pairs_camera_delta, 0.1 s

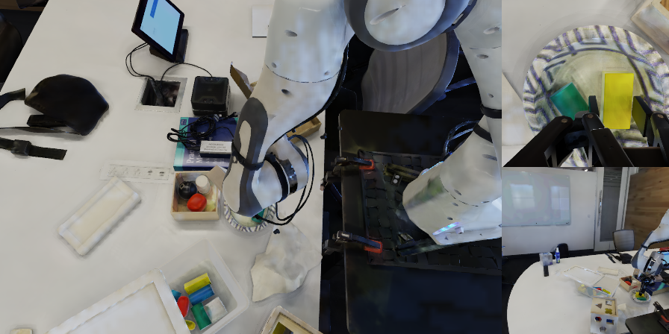R -12 96 921, -11 56 82, -65 -66 37, 37. Camera 914, 0 -46 -89

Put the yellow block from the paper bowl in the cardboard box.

position x=-10 y=+11 z=+22 rotation rx=+0.7 ry=-0.9 rz=+0.2 grip=+1
